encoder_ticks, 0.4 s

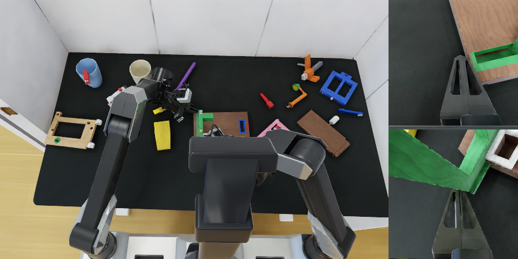R joints 52 126 -39 -50 -5 24, 273 25 29, 43 59 -69, 45 -80 -40, 0. L joints -17 155 -121 31 -60 78, 445 38 21, -13 -89 -43, -98 18 -7, 0. Camera -30 40 968, 39 1 -92, 1 -100 -1
2638,3486,1606,1474,1990,2324,0,1859,3809,667,2404,1361,2936,0

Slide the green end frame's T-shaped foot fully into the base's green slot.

2611,3480,1553,1535,2012,2308,0,1859,3809,667,2404,1360,2936,0
